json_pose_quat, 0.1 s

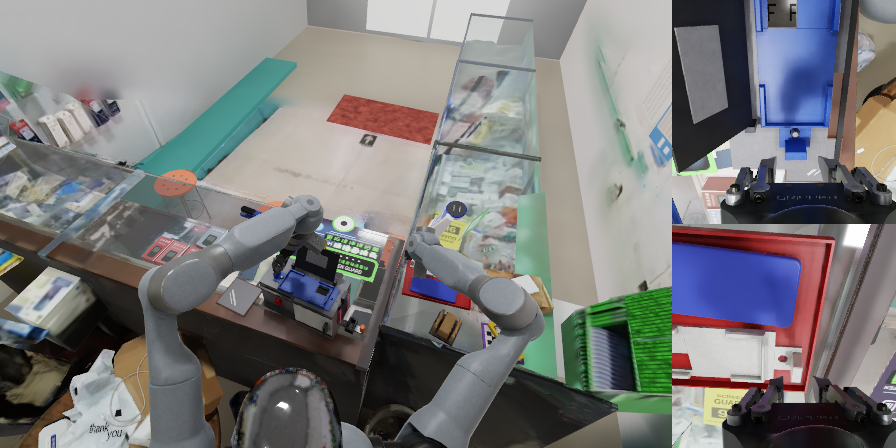R 683 -403 66, 48 -14 -87, 26 96 -1, 29. L 561 81 224, 15 29 -94, -88 48 1, 44. Camera -105 -49 1154, 67 -5 -74, -6 -100 1
{"right": {"position": [0.683, -0.403, 0.066], "rotation": [0.256, 0.127, 0.957, -0.040], "gripper": 0.029}, "left": {"position": [0.561, 0.081, 0.224], "rotation": [0.143, -0.502, 0.849, 0.088], "gripper": 0.044}}

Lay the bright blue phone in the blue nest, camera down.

{"right": {"position": [0.670, -0.414, 0.064], "rotation": [0.258, 0.060, 0.964, -0.022], "gripper": 0.038}, "left": {"rotation": [0.143, -0.501, 0.849, 0.088], "gripper": 0.045}}
